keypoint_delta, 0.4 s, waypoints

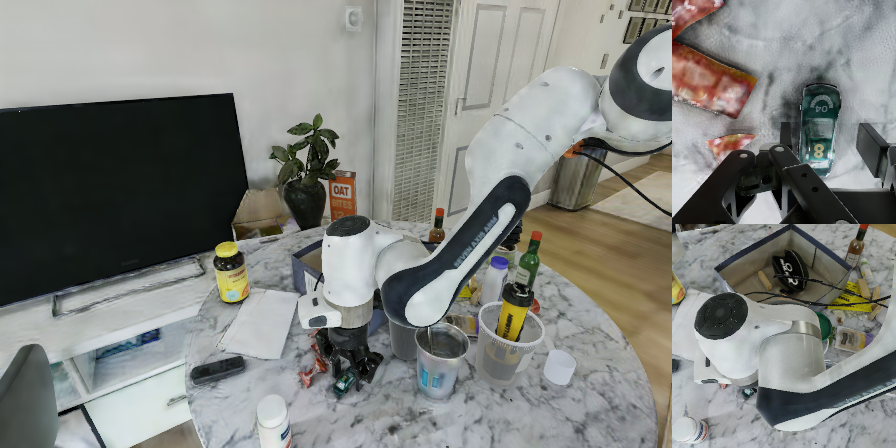R 14 584 476, -1 100 0, 82 0 -58, 52. Camera 601, -1 45 90, 100 2 0

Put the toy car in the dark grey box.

R499500501503501497496501502
